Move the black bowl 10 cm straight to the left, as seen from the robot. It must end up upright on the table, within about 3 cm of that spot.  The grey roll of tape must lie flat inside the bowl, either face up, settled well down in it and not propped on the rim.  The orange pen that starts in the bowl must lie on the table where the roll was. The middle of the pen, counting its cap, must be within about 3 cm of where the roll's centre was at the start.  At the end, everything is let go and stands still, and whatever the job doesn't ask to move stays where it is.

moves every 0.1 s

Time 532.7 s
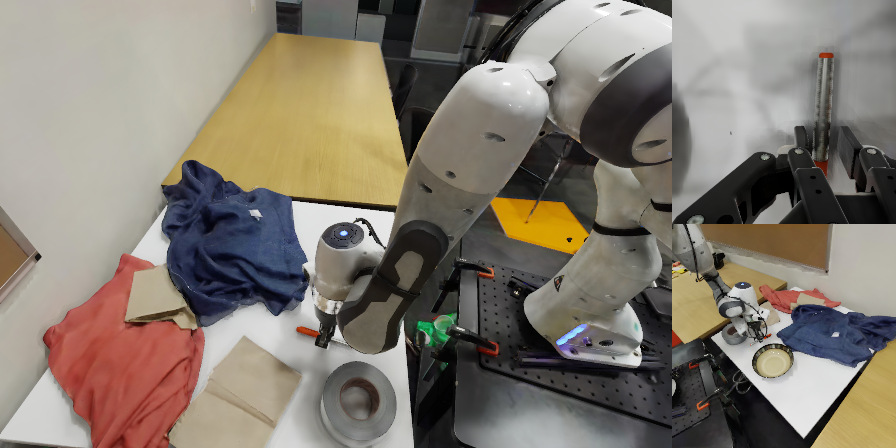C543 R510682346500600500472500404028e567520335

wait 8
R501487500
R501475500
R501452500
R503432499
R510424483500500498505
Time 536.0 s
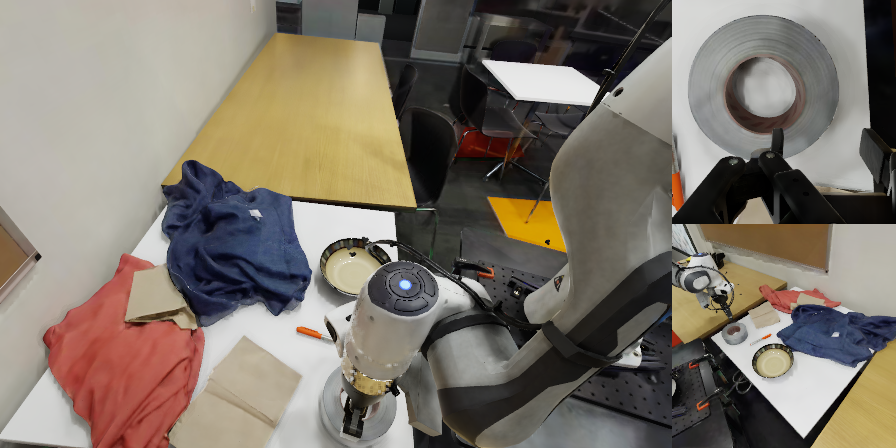C543 R521655300498600499473498404059e592501318

R505492491501502497500
R504492492502502497500
R504493493502501497500
R503493496502501497500
R502493498502501497500
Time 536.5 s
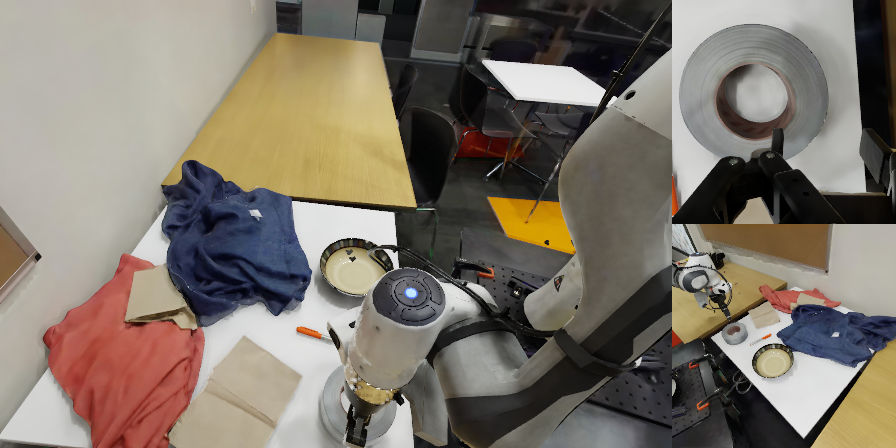C543 R522655297498600499473498404059e593501317

R501493500502502497500
R501493500502502497500
R501494500
R501496500
R501498500
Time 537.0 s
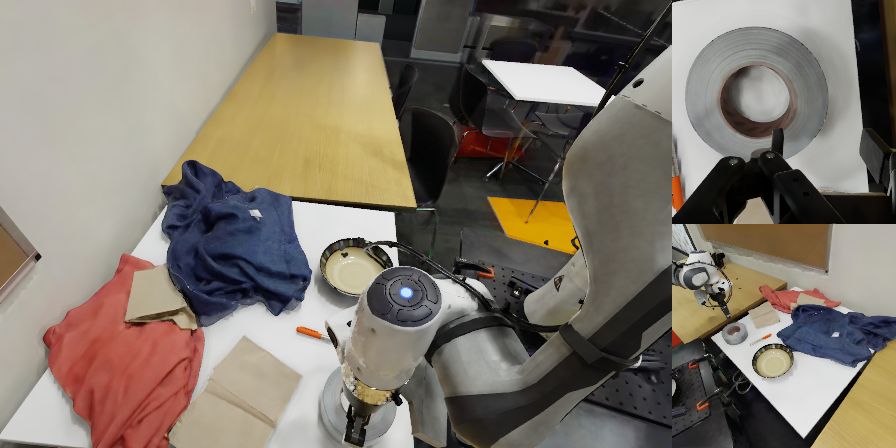C543 R522653298500600500472500404059e594500317

hold
hold
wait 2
R500510500
R500519500
R500534500
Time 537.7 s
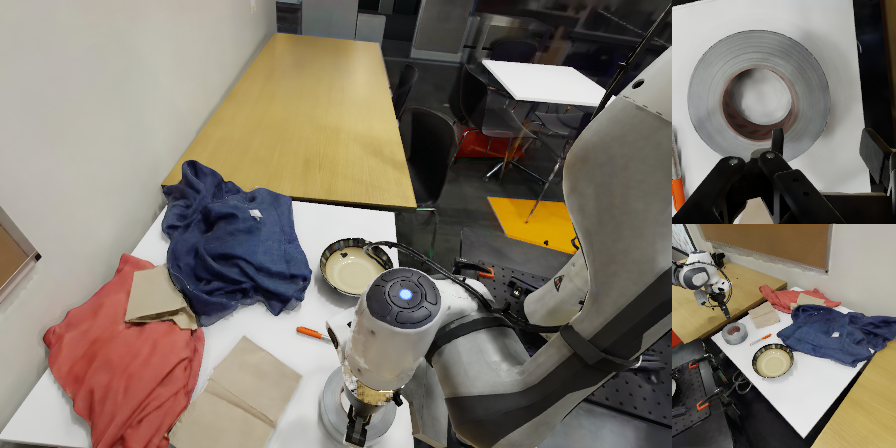C543 R523654298501600501472501404059e593501317

R499546499
R496541499
R493541499
R492539498498499503500
R492534498497499503500
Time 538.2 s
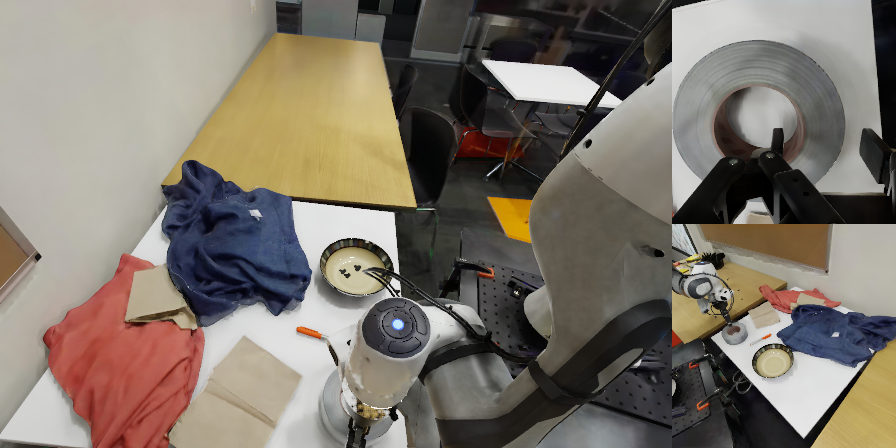C543 R524666298502600502471503404059e587507313

R493531498497499503500
R493525499498499502500
R493521499498499502500
R493517498498499503500
R493514498497500503500
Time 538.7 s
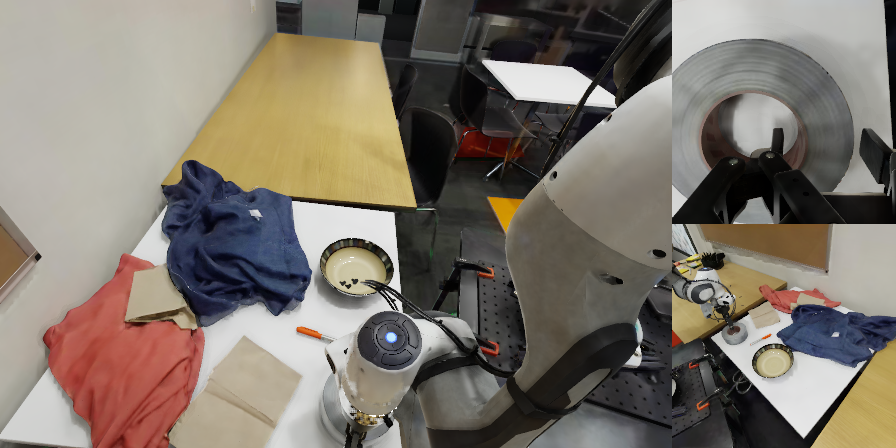C543 R524672298502600502472503404059e583512312

R494512498497500503500
R495511499498499502500
R495510499498499502500
R495509499498499502500
R495508499498499502500
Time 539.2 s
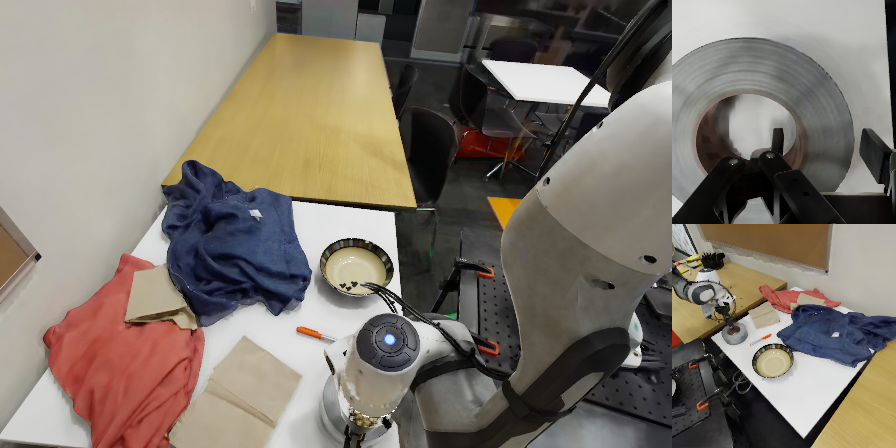C543 R523673298502600502471503404059e582513311

R496508499498499502500
R496508499498499502460
R497507500498499502460
R497505501499500502460
R498503501499500501460
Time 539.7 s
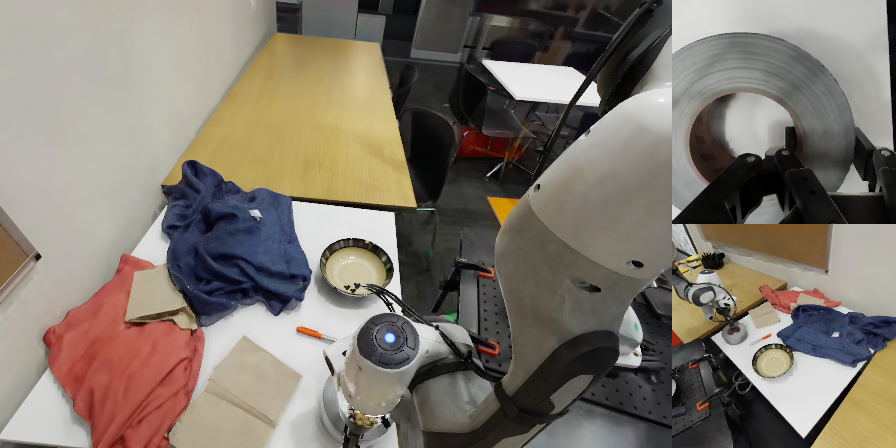C543 R523675298501600500472501404042e580514312

R499502500500500501460
R500502500500500501460
R500502500500500500460
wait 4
R500493500
R500484500
R500467500
R500449500
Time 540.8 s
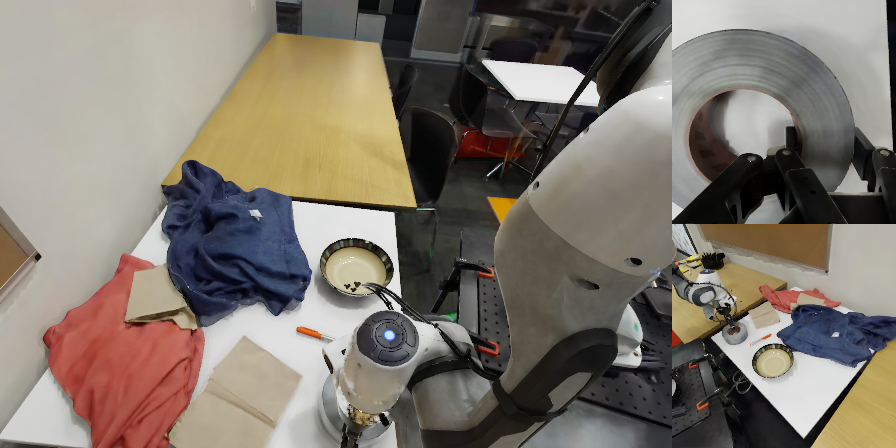C543 R521673298499600500472500404041e581513312

R503437499
R508430499
R513442500
R517458502
R518473504501501497490
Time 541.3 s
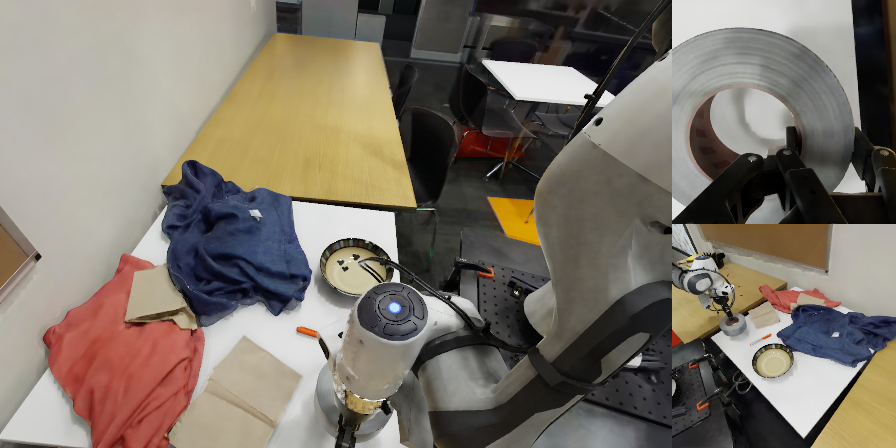C543 R519659296498600499473498404041e589505315

R517482506502501497490
R514485506502501498490
R512484504502501498490
R509483502
R506485499
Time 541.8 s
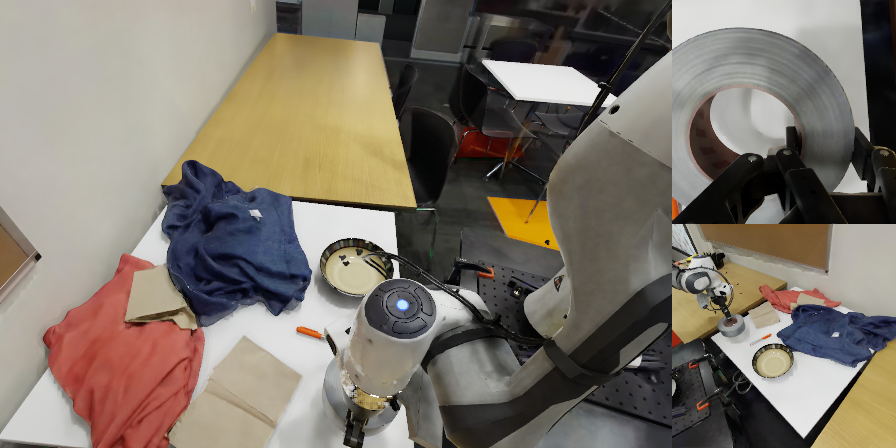C543 R522657298500600501473501404041e591502316

R503488498
R501494499
hold
R498503501
R497504500
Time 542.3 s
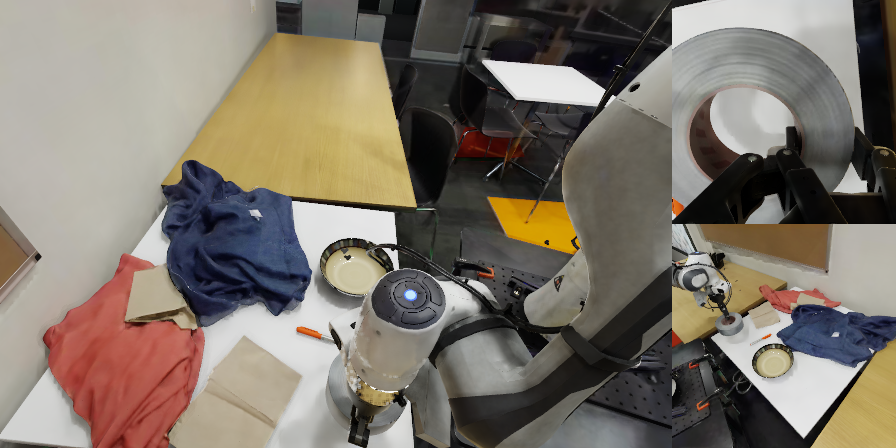C543 R523654298500600500472500404041e593500318

R497504500
R497504500
R497504509
R497504518
R497503532
R497502544
R497501544
R498499546500498501490
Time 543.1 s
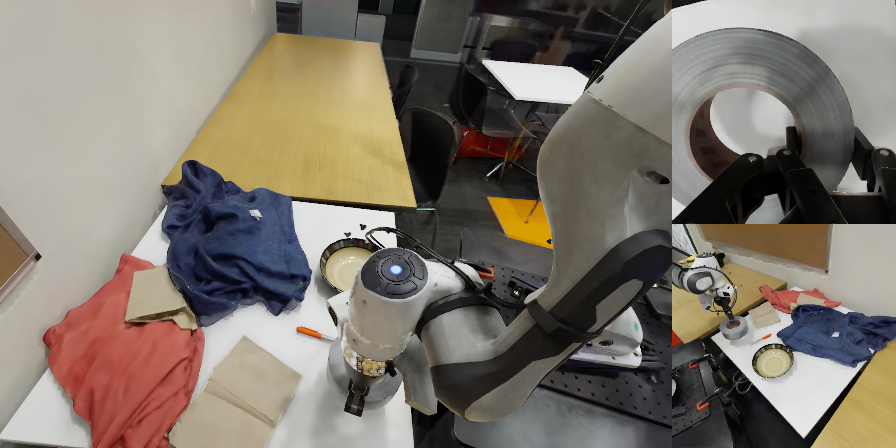C543 R523656310502600502470502405041e591500321

R498496545
R499495546500498502490
R499494534500498503490
R499494535500497503490
R499494537500497503490
